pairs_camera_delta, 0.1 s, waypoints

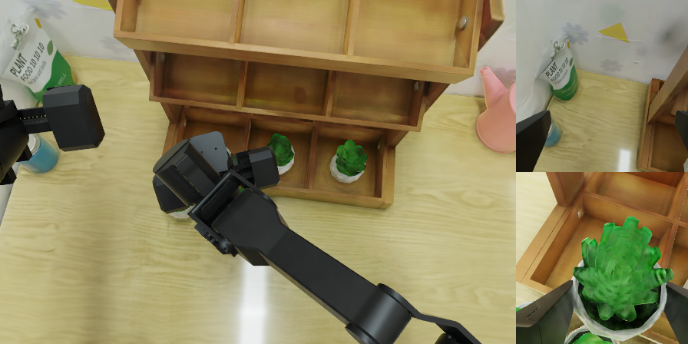R -74 -14 694, -16 -38 91, 97 -24 7, 53. L -262 -81 467, -11 -53 84, 99 -13 5, 86. Camera 764, 0 -32 -95

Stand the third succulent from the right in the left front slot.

R: position x=-6 y=-3 z=+0 rotation rx=+0.2 ry=-0.3 rz=-0.3 grip=-7 | L: position x=+0 y=+0 z=+1 rotation rx=+0.1 ry=-0.1 rz=-0.4
